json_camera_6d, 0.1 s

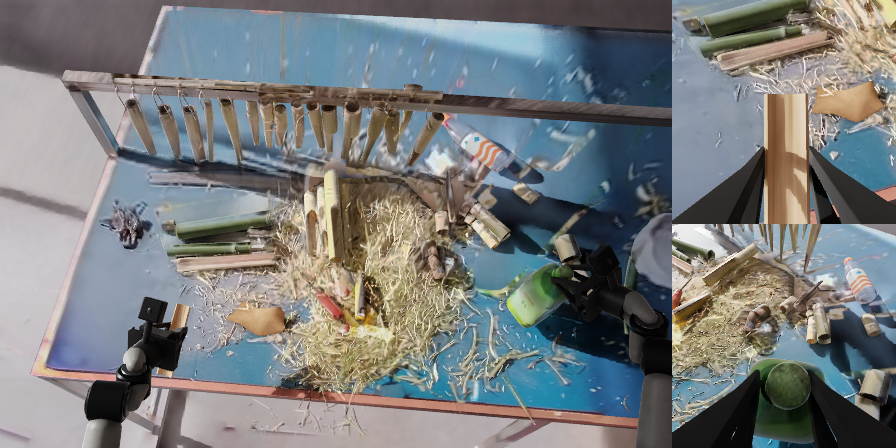R 446 101 1079, -56 -33 76, 76 -56 32, 37. L -330 218 1132, 26 -27 93, 95 22 -21, 33. Camera 1220, 0 -49 -87
{"right": {"position": [0.446, 0.101, 1.079], "rotation": [-0.318, -0.759, -0.568, 0.763, -0.561, 0.322], "gripper": 0.037}, "left": {"position": [-0.330, 0.218, 1.132], "rotation": [0.148, -0.938, -0.314, 0.954, 0.219, -0.205], "gripper": 0.033}}

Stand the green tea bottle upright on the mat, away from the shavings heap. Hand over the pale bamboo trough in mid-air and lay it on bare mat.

{"right": {"position": [0.465, 0.106, 1.089], "rotation": [-0.309, -0.766, -0.563, 0.774, -0.547, 0.319], "gripper": 0.000}, "left": {"position": [-0.303, 0.217, 1.127], "rotation": [0.199, -0.896, -0.396, 0.917, 0.314, -0.248], "gripper": 0.000}}
